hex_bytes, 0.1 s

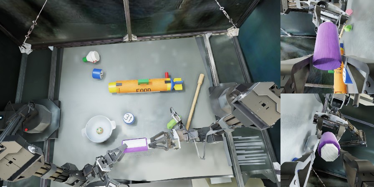R 34 734 28, -99 5 -11, -1 -95 -31, 51. L -71 736 13, 83 -6 55, 7 100 0, 52. Camera 835, -1 95 32, 100 1 0

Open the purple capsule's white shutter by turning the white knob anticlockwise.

80181380A7F67FC7FBB088008008008027FF7F66DC
